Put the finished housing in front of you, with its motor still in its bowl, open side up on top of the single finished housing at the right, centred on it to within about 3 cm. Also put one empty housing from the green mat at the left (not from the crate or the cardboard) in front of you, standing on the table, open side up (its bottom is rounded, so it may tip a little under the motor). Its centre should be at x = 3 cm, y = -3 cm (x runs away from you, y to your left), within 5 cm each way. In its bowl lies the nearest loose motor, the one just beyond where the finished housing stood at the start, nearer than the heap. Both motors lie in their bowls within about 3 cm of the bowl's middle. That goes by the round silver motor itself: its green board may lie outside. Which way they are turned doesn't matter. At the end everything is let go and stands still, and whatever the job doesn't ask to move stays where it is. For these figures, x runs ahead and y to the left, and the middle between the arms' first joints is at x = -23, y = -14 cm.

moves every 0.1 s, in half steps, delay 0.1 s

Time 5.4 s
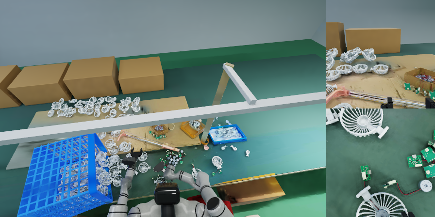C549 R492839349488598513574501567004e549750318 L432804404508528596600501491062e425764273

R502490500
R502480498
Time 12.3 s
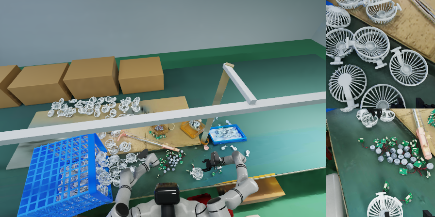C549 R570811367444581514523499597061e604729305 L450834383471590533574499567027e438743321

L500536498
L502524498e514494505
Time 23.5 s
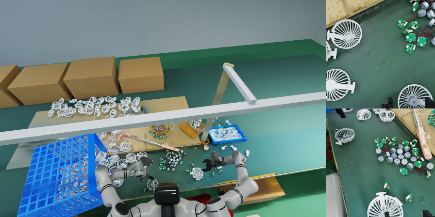C549 R570811366444581514524499597061e604729305 L459817347507598517592500462061e404723320

hold
hold
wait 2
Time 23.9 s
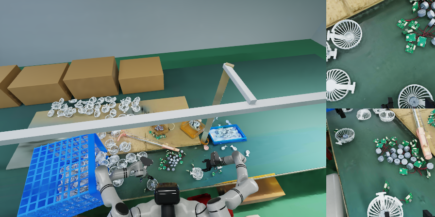C549 R570811366444581514524499597061e604729305 L459817347507598517592500462061e404723320

hold
hold
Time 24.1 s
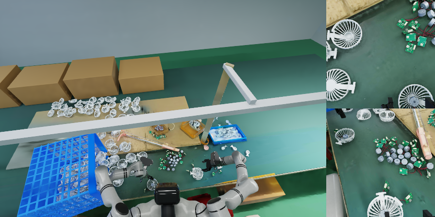C549 R570811366444581514524499597061e604729305 L459817347507598517592500462061e404723320

hold
hold
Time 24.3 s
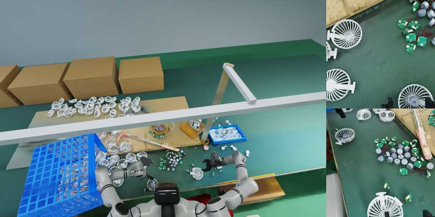C549 R570811366444581514524499597061e604729305 L459817347507598517592500462061e404723320

hold
hold
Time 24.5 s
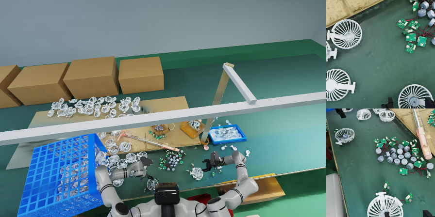C549 R570811366444581514524499597061e604729305 L459817347507598517592500462061e404723320

hold
hold
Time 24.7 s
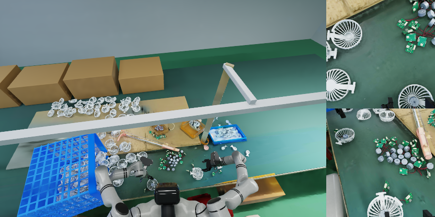C549 R570811366444581514524499597061e604729305 L459817347507598517592500462061e404723320

done
